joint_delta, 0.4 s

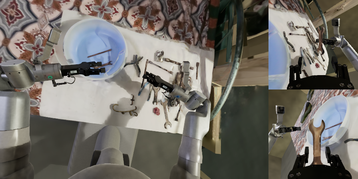R joints 10 12 0 -67 14 42 74, 428 -76 184, 25 95 -18, 52 -30 -80, 39. L joints 4 12 -12 -88 -17 54 -71, 399 136 222, 41 -89 -18, -44 -37 82, 64. Camera 309 72 713, 7 -19 -98, 24 -95 21

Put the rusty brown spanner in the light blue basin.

R502439464567646529494461 L440489636720383415426499
